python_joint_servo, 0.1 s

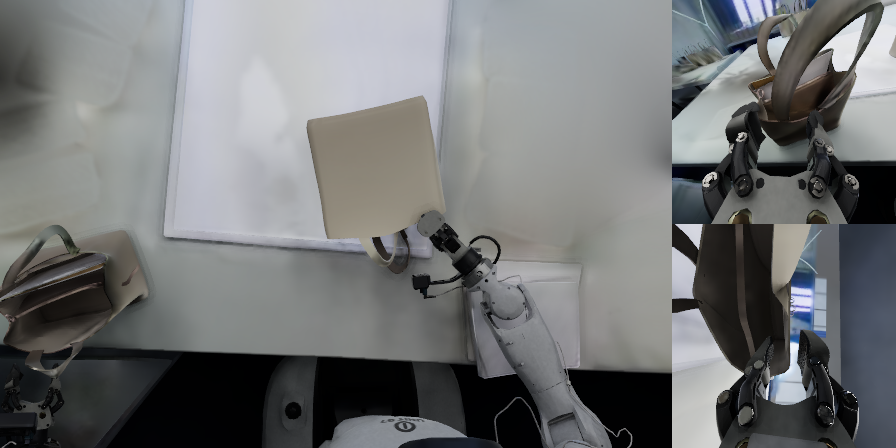R joints -77 -58 62 -89 -157 11 -18, 491 -93 153, 72 70 -2, -7 9 99, 33. L joints 152 -47 -138 -75 55 -36 47, 201 685 252, 100 0 -9, -3 -97 -24, 60. Camera 394 149 1598, 6 -4 -100, -1 -100 4
right.servo_j([-1.347, -1.018, 1.074, -1.560, -2.746, 0.200, -0.313])
right.gripper.move(0.033)
left.servo_j([2.647, -0.819, -2.411, -1.314, 0.969, -0.629, 0.827])
left.gripper.move(0.060)

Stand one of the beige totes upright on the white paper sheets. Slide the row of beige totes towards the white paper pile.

right.servo_j([-1.330, -1.031, 1.066, -1.548, -2.753, 0.192, -0.312])
left.servo_j([2.632, -0.808, -2.403, -1.320, 0.958, -0.620, 0.806])
left.gripper.move(0.059)
